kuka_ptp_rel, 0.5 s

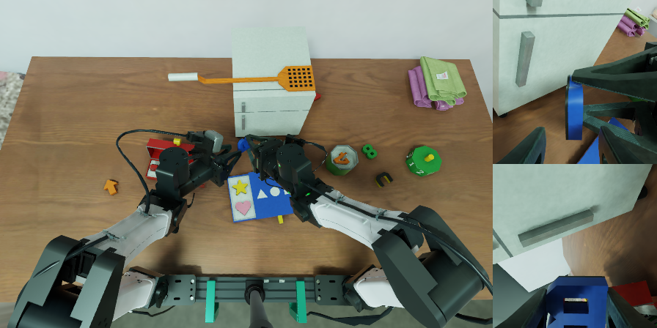R joints 36 96 37 36 -2 103, 363 12 139, 73 56 -39, -45 -3 -89, 35. L joints -18 85 25 39 30 -11, 335 62 151, 63 -71 -31, -62 -70 34, 35. Camera 67 33 794, 34 -1 -94, 0 -100 1

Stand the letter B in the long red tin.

R: GRIP(29.4)
L: PTP_REL {A1 -1.92, A2 4.41, A3 3.09, A4 1.62, A5 -2.00, A6 -0.67}
L: GRIP(35.8)
